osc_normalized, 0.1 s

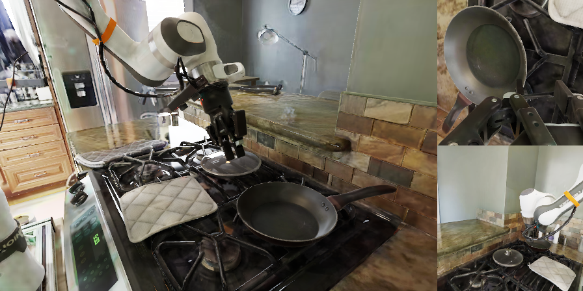R 507 -131 178, 3 -49 -87, -8 87 -49, 40. Camera 185 -569 422, 50 78 -38, 84 -55 -4

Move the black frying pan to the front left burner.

[-0.003, 0.000, 0.003, 0.000, 0.000, 0.000, 0.09]
